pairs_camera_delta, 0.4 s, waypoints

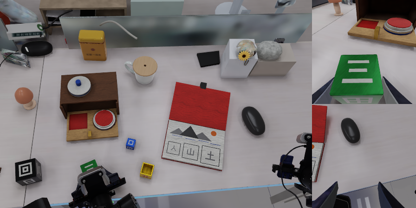R 382 159 743, 4 -17 98, 99 16 -2, 59. L -202 220 838, -44 -56 70, 89 -35 28, 70. Camera 865, 7 -50 -86

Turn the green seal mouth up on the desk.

R: position x=+0 y=+0 z=+0 grip=+1 | L: position x=+0 y=+1 z=-1 rotation rx=-4.2 ry=+2.1 rz=-1.6 grip=-1
